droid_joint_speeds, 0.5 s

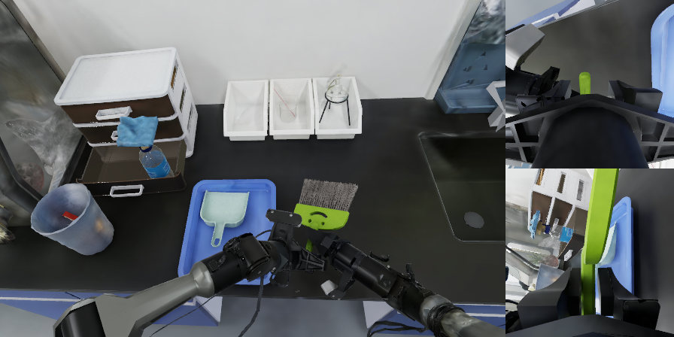R joints 24 85 -23 -35 -47 -90, 293 -68 162, 63 73 -25, 10 -40 -91, 16. L joints -53 93 -67 -2 34 -36, 247 -42 158, 33 -46 -82, 35 87 -35, 50. Camera -8 -4 852, 58 11 -81, 7 -99 -9

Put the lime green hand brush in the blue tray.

[0.00, 0.00, 0.00, 0.00, 0.00, 0.00, 0.88, 0.00, 0.06, 0.01, 0.00, -0.07, 0.00, 0.41]
